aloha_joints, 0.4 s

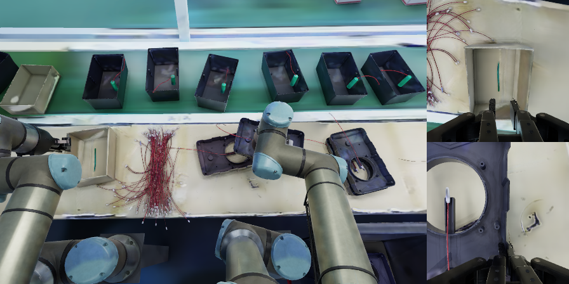R joints 74 -108 137 -120 -90 -90, 335 -230 118, 0 0 -100, -97 26 0, 4. L joints 93 -119 132 -118 -89 -4, 332 432 227, 26 4 -97, -14 99 0, 22. Camera 21 -46 929, 43 -2 -90, -2 -100 2
[1.631, -2.082, 2.302, -2.063, -1.557, -0.070, 0.25, 1.298, -1.882, 2.399, -2.097, -1.572, -1.573, 0.05]

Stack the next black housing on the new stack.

[1.631, -2.082, 2.302, -2.063, -1.557, -0.070, 0.25, 0.950, -1.851, 2.335, -2.066, -1.570, -1.491, 0.00]
